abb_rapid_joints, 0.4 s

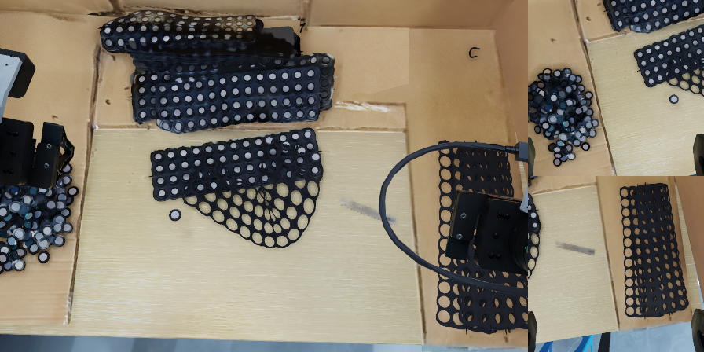R joints -13 77 99 -83 -7 -12, 280 -273 307, 48 1 -88, 2 -100 0, 98. L joints 12 78 98 -83 7 12, 282 271 297, 45 -2 -89, -3 -100 1, 98. Camera 81 -47 836, 36 6 -93, 18 -98 0
T_ROB_R: MoveAbsJ [-13.0,77.4,99.0,-83.5,-6.8,-12.3], vmax, fine, tool0;
T_ROB_R: g_MoveTo 98.2;
T_ROB_L: MoveAbsJ [12.5,78.2,97.9,-83.3,6.8,12.0], vmax, fine, tool0;
T_ROB_L: g_MoveTo 98.2;

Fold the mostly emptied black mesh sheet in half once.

T_ROB_L: MoveAbsJ [6.4,78.1,91.2,-77.6,4.2,8.1], vmax, fine, tool0;
T_ROB_L: g_MoveTo 84.6;
